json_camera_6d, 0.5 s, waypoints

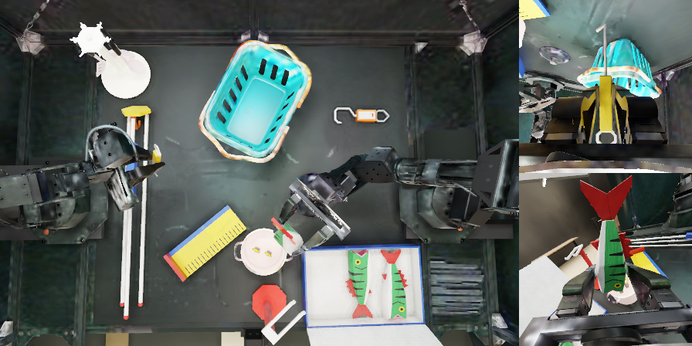R 64 132 703, -72 69 -5, -66 -66 35, 52. L -206 -24 688, 68 -21 71, -44 -88 16, 9. Camera 888, 1 -9 -100
{"right": {"position": [0.064, 0.132, 0.703], "rotation": [-0.208, -0.293, -0.933, -0.658, -0.664, 0.355], "gripper": 0.052}, "left": {"position": [-0.206, -0.024, 0.688], "rotation": [-0.591, 0.419, 0.689, -0.441, -0.884, 0.159], "gripper": 0.009}}

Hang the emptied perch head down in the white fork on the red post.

{"right": {"position": [0.104, 0.243, 0.743], "rotation": [-0.018, -0.018, -1.000, -0.750, -0.661, 0.026], "gripper": 0.036}, "left": {"position": [-0.229, -0.102, 0.699], "rotation": [-0.435, 0.554, 0.710, -0.765, -0.644, 0.034], "gripper": 0.004}}
